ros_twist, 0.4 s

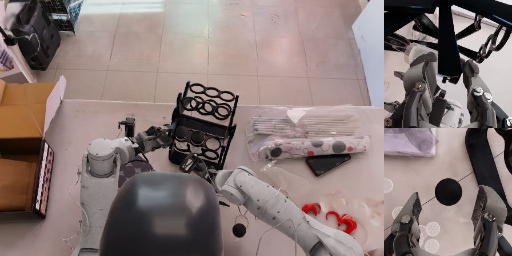R 429 -60 136, 37 56 -74, 84 -55 -1, 72. L 537 33 271, 56 -77 -31, 37 -10 92, 32. Camera 18 -44 1241, 49 0 -87, 3 -100 2

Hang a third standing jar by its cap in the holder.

right_twist: {linear: {x: 0.006, y: 0.011, z: -0.026}, angular: {x: 0.00, y: 0.00, z: 0.00}}
right_gripper: {position: 0.072}
left_twist: {linear: {x: 0.000, y: 0.000, z: 0.000}, angular: {x: 0.00, y: 0.00, z: 0.00}}
left_gripper: {position: 0.016}
